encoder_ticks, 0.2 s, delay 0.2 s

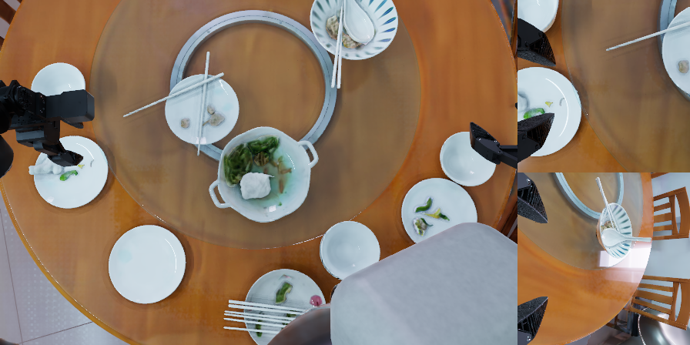R joints 18 -7 -29 -152 18 70 61, 377 -343 215, 79 21 -58, 26 -97 0, 92. L joints 89 115 64 -70 17 -3 -63, 466 461 97, -2 -15 -99, -100 6 1, 62. Camera 169 123 1002, 19 -3 -98, -14 -99 0
2257,1974,1723,315,2254,2839,2737,92,3057,3352,2777,1250,2238,2016,1331,62

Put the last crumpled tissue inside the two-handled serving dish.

2257,1974,1723,315,2254,2839,2737,92,3042,3297,2757,1335,2267,2071,1322,62
